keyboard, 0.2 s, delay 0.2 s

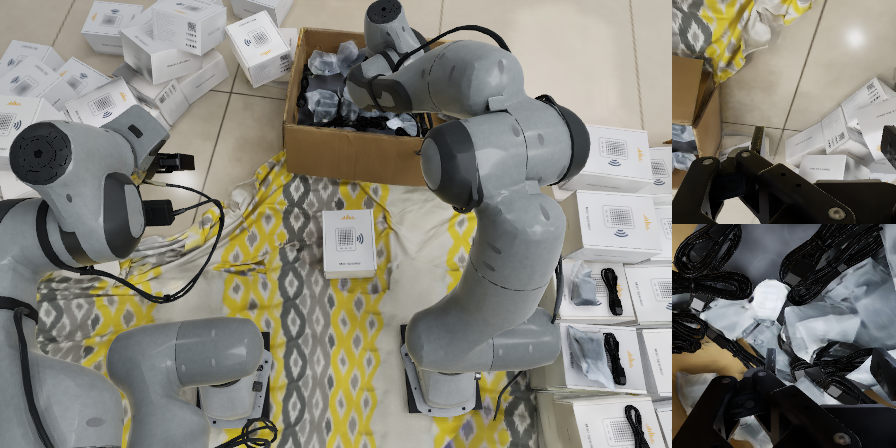R 136 959 715, 14 98 15, -77 1 64, 73. L -336 703 368, -4 90 43, -100 -2 -5, 87. Camera 1080, -1 94 33, 100 1 0

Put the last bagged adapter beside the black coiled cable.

R> d3 f13 w2 x1
